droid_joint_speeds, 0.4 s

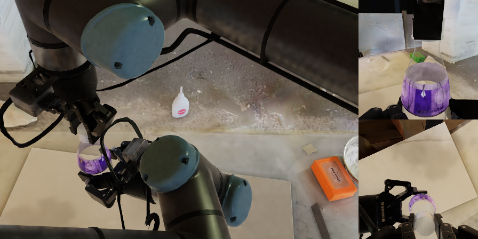R joints 139 -57 59 -92 -90 81, 378 131 232, 0 0 -100, 53 85 0, 34. L joints 12 -56 87 -62 -52 20, 382 133 118, 46 79 -40, 87 -50 0, 60. Camera -11 -12 748, 63 -3 -78, -1 -100 3

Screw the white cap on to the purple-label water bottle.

[0.00, 0.00, 0.04, -0.04, 0.00, 0.00, 1.00, 0.00, 0.00, 0.00, 0.00, 0.00, 0.00, 0.76]
